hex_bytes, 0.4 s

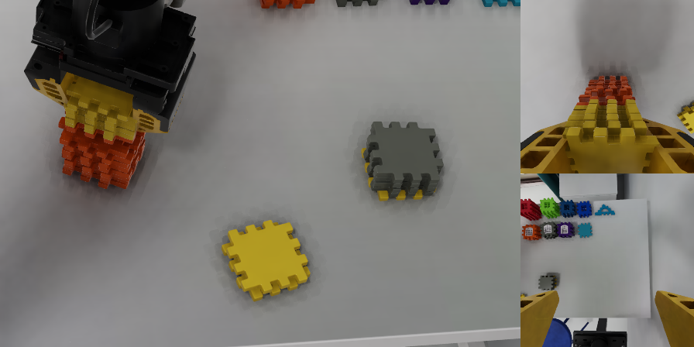R 481 419 602, -8 89 45, 99 2 15, 94. L 17 654 509, 1 100 3, 96 -1 -27, 44. Camera 721, 16 81 57, 98 -19 0

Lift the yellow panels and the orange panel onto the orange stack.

8008008008008008000007FF80380D80B7FF80097A
